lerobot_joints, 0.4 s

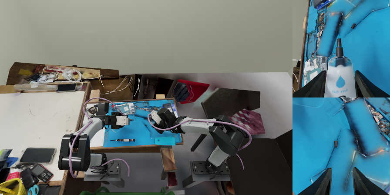R joints 50 95 46 -3 -4 -4, 251 3 71, 36 52 -78, 82 -58 -1, 29. L joints -3 76 34 -20 38 86, 270 190 96, 34 -64 -69, -90 0 -44, 39. Camera -178 40 989, 57 2 -82, 0 -100 -2
{"right_j1.pos": 49.7, "right_j2.pos": 94.8, "right_j3.pos": 46.3, "right_j4.pos": -2.6, "right_j5.pos": -3.7, "right_j6.pos": -3.6, "right_grip.pos": 32, "left_j1.pos": -3.2, "left_j2.pos": 75.7, "left_j3.pos": 34.0, "left_j4.pos": -19.8, "left_j5.pos": 38.3, "left_j6.pos": 86.0, "left_grip.pos": 43}

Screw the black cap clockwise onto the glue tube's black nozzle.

{"right_j1.pos": 52.3, "right_j2.pos": 100.9, "right_j3.pos": 48.6, "right_j4.pos": 6.2, "right_j5.pos": -1.2, "right_j6.pos": -1.1, "right_grip.pos": 31, "left_j1.pos": -1.8, "left_j2.pos": 73.9, "left_j3.pos": 32.1, "left_j4.pos": -12.4, "left_j5.pos": 43.1, "left_j6.pos": 89.6, "left_grip.pos": 0}
